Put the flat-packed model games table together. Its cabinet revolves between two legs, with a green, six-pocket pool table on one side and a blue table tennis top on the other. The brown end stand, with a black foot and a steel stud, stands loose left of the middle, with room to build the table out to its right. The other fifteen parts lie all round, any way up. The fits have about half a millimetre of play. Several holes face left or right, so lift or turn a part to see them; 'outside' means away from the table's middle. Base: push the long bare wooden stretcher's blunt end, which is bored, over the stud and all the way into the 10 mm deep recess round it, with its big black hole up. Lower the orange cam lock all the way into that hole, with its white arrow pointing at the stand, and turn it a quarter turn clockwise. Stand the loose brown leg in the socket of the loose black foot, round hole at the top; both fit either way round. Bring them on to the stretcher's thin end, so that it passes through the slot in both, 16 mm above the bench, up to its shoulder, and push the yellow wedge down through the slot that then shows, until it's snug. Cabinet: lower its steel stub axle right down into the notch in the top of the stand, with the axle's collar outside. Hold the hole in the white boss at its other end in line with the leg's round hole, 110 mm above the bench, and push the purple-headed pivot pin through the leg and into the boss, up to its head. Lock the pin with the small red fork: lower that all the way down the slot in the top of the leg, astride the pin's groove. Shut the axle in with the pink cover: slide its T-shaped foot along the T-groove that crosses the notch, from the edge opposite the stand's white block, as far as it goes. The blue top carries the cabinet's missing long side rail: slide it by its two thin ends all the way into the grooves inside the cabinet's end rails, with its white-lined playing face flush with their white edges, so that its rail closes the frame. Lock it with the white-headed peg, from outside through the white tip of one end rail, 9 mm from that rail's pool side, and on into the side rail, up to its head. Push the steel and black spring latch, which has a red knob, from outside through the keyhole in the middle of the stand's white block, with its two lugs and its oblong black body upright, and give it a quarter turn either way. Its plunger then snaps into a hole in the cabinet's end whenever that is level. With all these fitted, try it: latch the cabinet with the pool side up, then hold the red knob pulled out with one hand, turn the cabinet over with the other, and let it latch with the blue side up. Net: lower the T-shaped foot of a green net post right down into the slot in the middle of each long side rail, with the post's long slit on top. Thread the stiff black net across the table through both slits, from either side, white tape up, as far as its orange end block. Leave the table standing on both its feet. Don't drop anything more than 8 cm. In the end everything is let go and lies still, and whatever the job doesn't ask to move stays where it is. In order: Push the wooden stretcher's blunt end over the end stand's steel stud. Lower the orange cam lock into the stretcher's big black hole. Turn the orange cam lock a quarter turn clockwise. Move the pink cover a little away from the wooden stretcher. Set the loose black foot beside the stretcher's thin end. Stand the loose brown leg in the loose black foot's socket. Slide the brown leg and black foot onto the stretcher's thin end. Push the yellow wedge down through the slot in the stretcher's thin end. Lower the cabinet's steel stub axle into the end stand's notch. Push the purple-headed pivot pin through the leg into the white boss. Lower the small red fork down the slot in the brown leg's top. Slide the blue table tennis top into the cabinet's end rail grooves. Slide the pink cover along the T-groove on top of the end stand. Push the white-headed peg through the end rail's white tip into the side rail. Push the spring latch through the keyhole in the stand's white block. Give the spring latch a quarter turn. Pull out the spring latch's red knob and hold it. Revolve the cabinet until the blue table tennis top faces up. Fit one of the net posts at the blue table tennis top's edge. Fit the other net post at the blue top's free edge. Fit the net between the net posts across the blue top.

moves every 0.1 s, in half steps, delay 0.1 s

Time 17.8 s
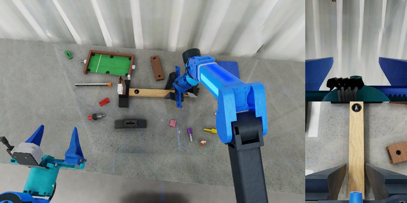C568 R511687335447585499502503600037 L440620282509509599401505509084

R526446495508492498500
R528434493516486497500
R529450479534470497500
R533472467548456494500
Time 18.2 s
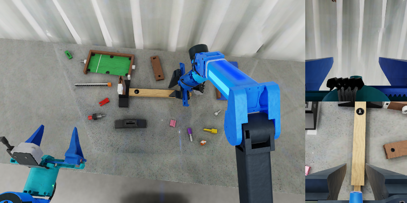C568 R516677332447585501494494600037 L440620282509509599401505509084

R532486465558446493500
R533486473564444493500
R533486475566442493500
R531488475566442493500
